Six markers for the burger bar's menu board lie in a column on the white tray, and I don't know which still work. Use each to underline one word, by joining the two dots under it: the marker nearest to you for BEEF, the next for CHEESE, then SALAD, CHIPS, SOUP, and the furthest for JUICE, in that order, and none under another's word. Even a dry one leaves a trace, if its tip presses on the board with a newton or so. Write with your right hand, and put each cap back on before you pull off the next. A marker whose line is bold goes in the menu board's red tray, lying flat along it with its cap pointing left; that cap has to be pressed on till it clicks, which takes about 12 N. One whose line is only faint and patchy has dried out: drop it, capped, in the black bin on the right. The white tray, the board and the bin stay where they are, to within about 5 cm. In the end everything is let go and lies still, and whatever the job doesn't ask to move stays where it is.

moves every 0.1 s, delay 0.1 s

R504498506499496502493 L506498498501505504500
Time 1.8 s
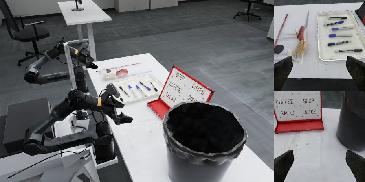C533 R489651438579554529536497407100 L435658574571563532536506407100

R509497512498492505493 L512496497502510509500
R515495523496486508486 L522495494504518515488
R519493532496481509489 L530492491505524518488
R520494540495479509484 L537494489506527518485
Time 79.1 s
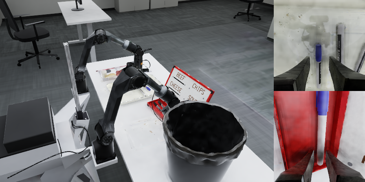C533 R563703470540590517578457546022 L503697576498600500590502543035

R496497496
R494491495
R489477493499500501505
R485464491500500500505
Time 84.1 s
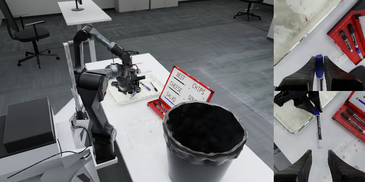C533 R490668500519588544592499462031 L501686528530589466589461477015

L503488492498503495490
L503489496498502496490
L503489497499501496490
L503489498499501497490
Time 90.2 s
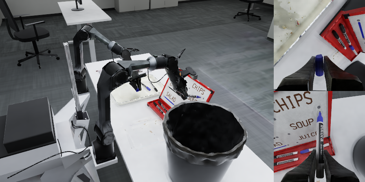C533 R560657474543590509521500402012 L504684531535586463585454475015

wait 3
R506503502
R513508505
R515509507
R513507507
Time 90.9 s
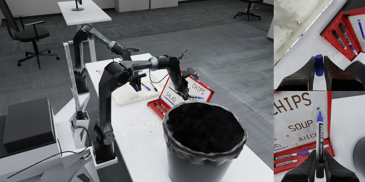C533 R562659474542590508520499402012 L504684531535586463585455475015

R508503509
R505500511
R499499517
R495499523
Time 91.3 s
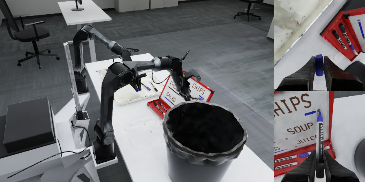C533 R564661475541591507519499402012 L504684531535586463585455475015

R490499532501498497490
R486499539501497498490
R484499542501497498490
R483499541501497499490
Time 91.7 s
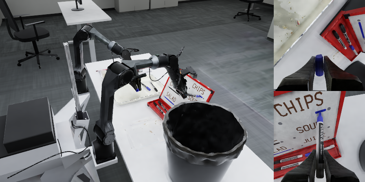C533 R561660482542591505517498402012 L504684531535586463585455475015

R487500530501497499490
R488500528501497499490
R489500526501497499490
R489500527501497499490
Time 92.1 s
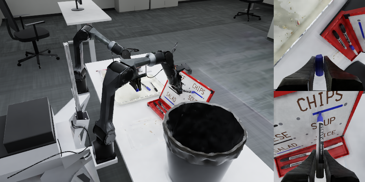C533 R557660490542591505517498402012 L504684531535586463585455475015

R491500521501497499490
R492500518501497499490
R493500516
R493500517
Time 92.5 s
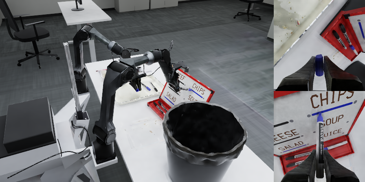C533 R554660495542590506518498402012 L504684531535586463585455475015

R495501517
R496501515
R495501515
R495501516501497499490
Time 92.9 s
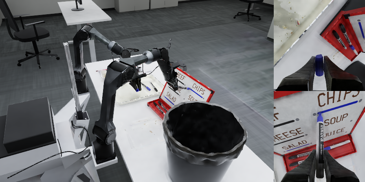C533 R553659498542590506518498402012 L504684531535586463585455475015

R495501514501497499490
R497501511501497499490
R499501509501497499490
R499501508
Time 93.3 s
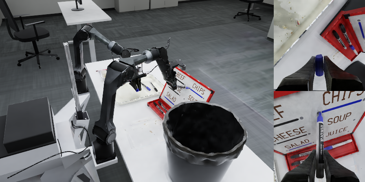C533 R552660500542590506518498402012 L504684531535586463585455475015

R499501508
R500500500500500500490
R500500500
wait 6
R491496495
R482491490
R463495485500491500490
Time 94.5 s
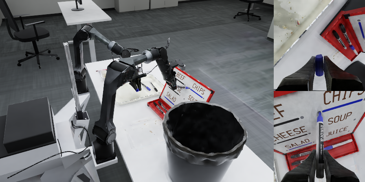C533 R551660500542591506518498402012 L504684531535586463585455475015

R448498482501483499490
R440506483502475498490
R438513487503470499490
R438516490503468499490
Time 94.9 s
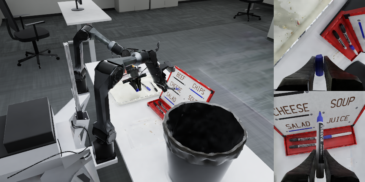C533 R535660495541590513536497407012 L504684531535586463585455475015

R438517491503467499490
R438517491503467499490
R438518490503467499490
R438518490503467499490
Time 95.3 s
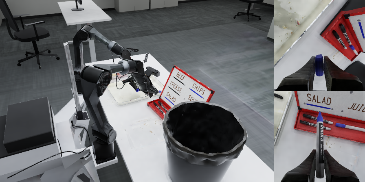C533 R516666492534589529567499426012 L504684531535586463585455475015

R438518490503467499490
R442518499503471499490
R446518507503474499490
R463515519502485500490 L499500498
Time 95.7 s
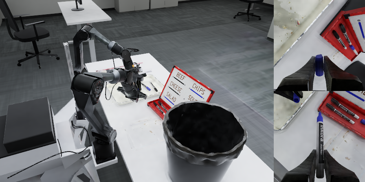C533 R496672490522588541589499455012 L504684531535586463585455475015

R478512527502493500490 L497500496499500501490
R492509525 L497500496
R500506521 L497500496
R502503514 L498499496
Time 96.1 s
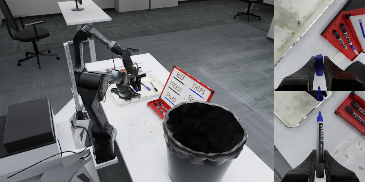C533 R489677498518588544593499464012 L504684531534586462586455475015

R502502510 L499499496
R501501505 L499499497
R500500503 L499499497
L500499498
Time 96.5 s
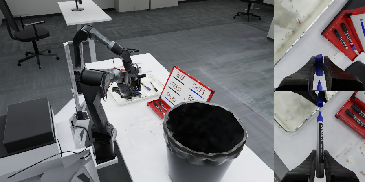C533 R490677501518588544593499464012 L503685530534586462586456475015

L500498499
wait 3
L498499499
L496499499
L496500498
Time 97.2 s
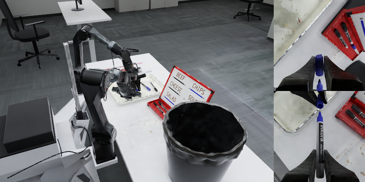C533 R490677501518588545593499464012 L503684530534586462586455475015

L497499497
L498498495
L499498495
L499498494
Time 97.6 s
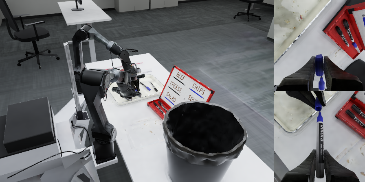C533 R490677501518588545593500464012 L502684528533586462586456475015

L497498492
L496497490
R501500500 L496497490
R502501502 L497498491
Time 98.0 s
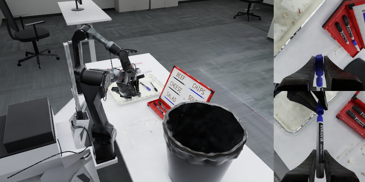C533 R490677502518588545593500464012 L501683525533586461586455475015

R503502504 L498498491
R504500508501500500490 L497498491500501501490
R505497510503500499490 L496498491
R505495512504500499490 L494497489498502502490
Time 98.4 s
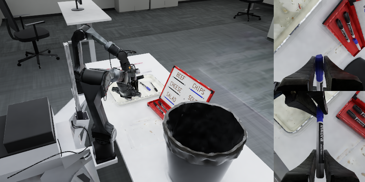C533 R490678502517588544593500464013 L500683523533586462586456475015

R506492513506500498490 L494497489498502502490
R507490516507499498490 L493497488497503502490
R508488518508499497490 L491496485497504503490
R508487520509499497490 L489496482496504504490
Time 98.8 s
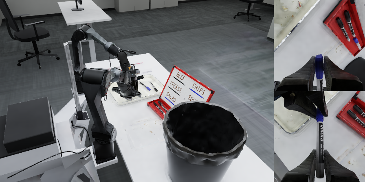C533 R490678502517588545593500464013 L499683522533586462586456475015

R508485522510500496490 L487496479495504504490
R509483525511500496490 L484495477495505505490
R509481527513500495490 L482495474495506506490
R510479529514499495490 L480495472494507507490
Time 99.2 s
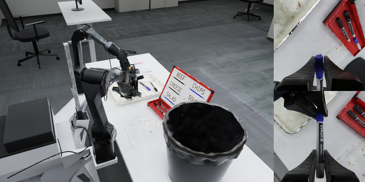C533 R490678503517588545593501464013 L499683523533586462586456475015

R511477531515499495490 L478494469493507507490
R510477529515499495490 L478494470494507507490
R511475531515499494490 L477494468493508507490
R512473533516499494490 L475494466493508508490
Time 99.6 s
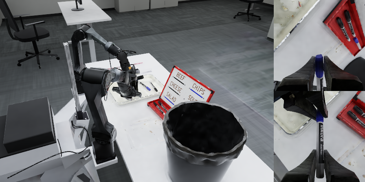C533 R490678503517588545593501464013 L499683522533586462586456475015

R512472534517499494490 L474494465493509508490
R512471535518499494490 L472493463492509509490
R500500500500500500490 L500500500500500500490
hold
R501498503 L498499496
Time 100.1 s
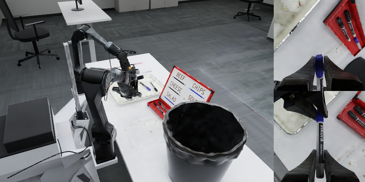C533 R490678503517588545593501464013 L499683522533587462586456475015

R501498503 L498499495
R500499501500500500508 L499499498499500500522
R500501499 L501499500500500499522
R498499492 L500494508500500499518
R496497485499499500500 L500490517
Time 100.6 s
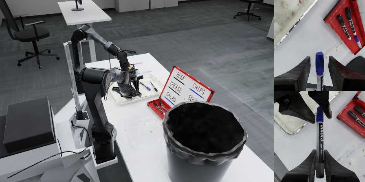C533 R490678503517588545593501464013 L498682521532586461587457475034

R516496475493491496500 L502489529505508498500
R537497467487484492500 L505491537510516497500
R554499464483477489500 L510498537515525494500
R560497466482473489500 L514503533517530492500
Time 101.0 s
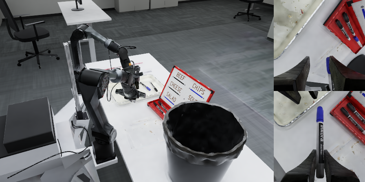C533 R498677495518590540596493472013 L498679528529587461583457465036

R563499468480471489500 L516511530519533492500
R563501468479471489500 L517513529520534493500
R563501468479471489500 L517513530520534493500
R564501466479471489500 L517513531519534493500
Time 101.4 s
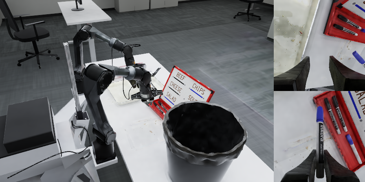C533 R519676485519594527598479504013 L502682536524592467560460431036

R565503466479471488500 L516513531519534493500
R564504466479471489500 L516513531519534494500
R548520473483478492500 L517513531518535494500
R532534480488484495500 L517513531517535495500
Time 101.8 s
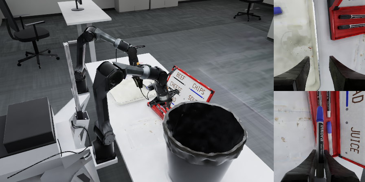C533 R541677475525596514588471538013 L507685543519595476526471408036

R520541486493492498500 L517513531517536496500
R516542487497496499500 L516513531516536498500
R516538486 L516512532516536499500
R517534485 L516512532515536500500
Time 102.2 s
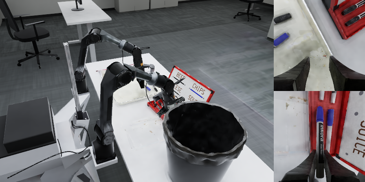C533 R549688470528596510583471548013 L512689550516597484487486402036

R515533489 L515513532515536501500
R510536492499499503500 L515513532515536501500
R506533496499499503500 L514513532515536501500
R503529497498499503500 L514512532515536501500
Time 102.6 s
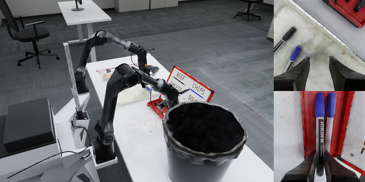C533 R555697467530595511582469548013 L516693557510599492449498414036

R500522498498499503500 L513511530513532502500
R499517498498499503500 L512510527512528502500
R498511498499499503500 L510508523509521501500
R497507498 L508506520508517501500
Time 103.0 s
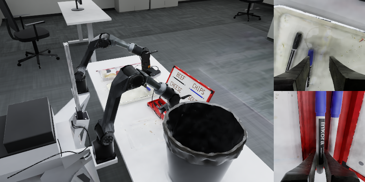C533 R556703467528595510582470548013 L520696564508600501422506438036

R497506497499499502514 L506505517506511500500
R497505497499499502509 L505503515504508500500
R495499497 L504503512503504500500
R494492496 L504502511
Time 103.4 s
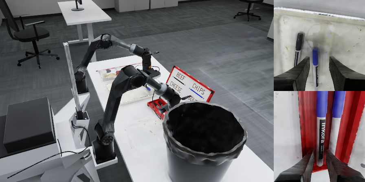C533 R556703467528596510582471549023 L521697566507600504414508449036

R490478494499500502504 L503502510
R487464492 L503501510
R485460491500500501508 L503501510
R487462491500500501506 L502501508
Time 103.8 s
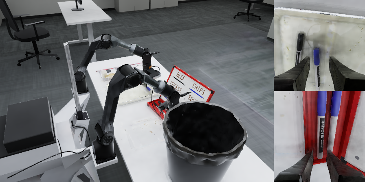C533 R554697466527596510582471549027 L521698567507600504414509450036

R491475494 L501501505
R494487496 L501501502
R497494498
R498496499
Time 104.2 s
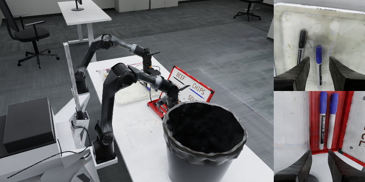C533 R552690465527596510582472549031 L522698568507600505414509450036

R498495499
R498495499
R499496499
R499498499
hold
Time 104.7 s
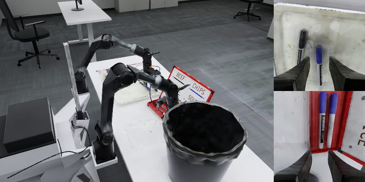C533 R552689464527596510582472550031 L522698568507600505414509450036

hold
hold
hold
R486496507503505502500 L500509503499500502500
R473492515507510504500 L500519505497500504500
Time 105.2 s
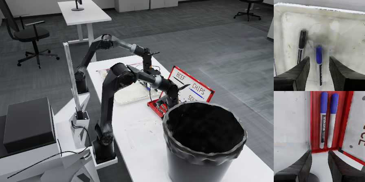C533 R552689464527596510582472549031 L522698568507600505414509450036

R453487525511517508500 L499526506497499505500
R438486533515522511500 L498528504497499505500
R430484535516524513500 L499522500497499503500
R428483536517526514500 L501517499
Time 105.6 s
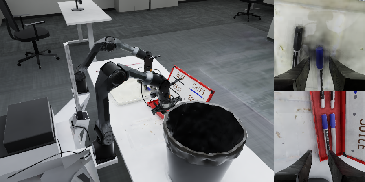C533 R539683472524596517591472530031 L521706571501600504414503450036

R429483536517526514500 L502511498
R429483536517526514500 L503508498
R430483535517526514500 L502508498
R430483535517526513500 L502507498
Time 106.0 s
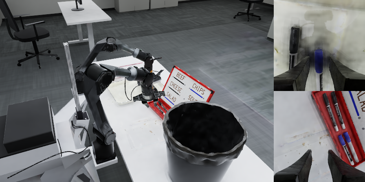C533 R516676485518594530598481499031 L521708571500600503413502450036

R440485531515524511500 L501507498499500499464
R450487527513521509500 L501508498499500499464
R464490521510516506500 L501508498499500499478
R472493516508513505500 L499507498499499500486
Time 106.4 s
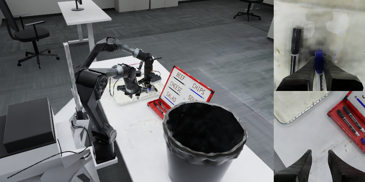C533 R496670496516590540596495472031 L522708571502600503413503450015

R482496512505509503500 L498502498500499500486
R488498508504506501500 L496496497500499499486
R494499505502503500500 L495484495501497498490
R498500504 L493472493501493497490
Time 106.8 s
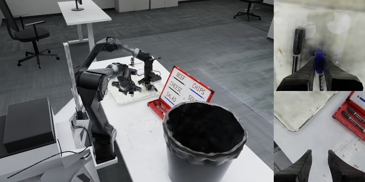C533 R490668499517589542593500462031 L522708571504600503413505450015

R500501502 L489468485497483499490
R500501502 L488467478494475500490
R500501502 L485474473490469502490
R500501502 L482480470488466504490
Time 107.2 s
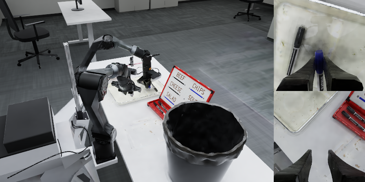C533 R490668499517589543592501461031 L520702568505600501425504434015

R500501502 L482482469487466504490
L482482469487466504490
L483482469487466504490
L483481469487466504490
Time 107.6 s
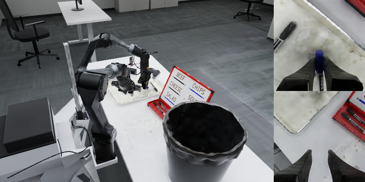C533 R490668500518588544592500462031 L515699559502599490455492411015

L484481469487466504490
L485481469487466503490
L486482469487466503490
L487482469487466502490
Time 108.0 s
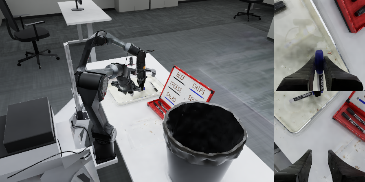C533 R490668500518588544592500462031 L509695550502598478492478403015

L487482470487466502490
L488482470487466502490
L488482470487466502490
L488482470487466503490
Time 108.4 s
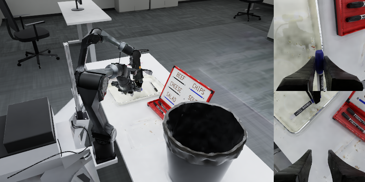C533 R490668500518588544592500462031 L504692542509594468530467410015

L490481471487466503490
L492481472488466502490
L497481475488466502490
L501481478488466502490
